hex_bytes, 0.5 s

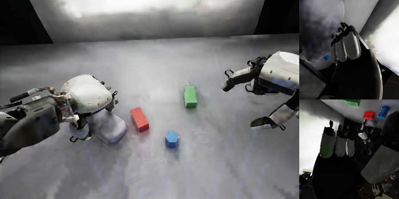R 192 383 241, -58 81 -9, 50 26 -83, 82, tips 13 120 83, 13 11 89, 22 76 16, 40 75 8, 57 72 -1. L -165 451 246, 31 92 -23, 56 2 83, 66, tips 31 -114 76, 33 -21 79, 18 -74 12, 32 -73 -2, 46 -74 -15. Camera 483, -4 82 57, 100 5 0

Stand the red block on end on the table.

68E6899B07D5A734106028157907FF81D8878048008008008008008008008008008D07AC5DB62E83745CC40800800800800800800800800800800800800800800800
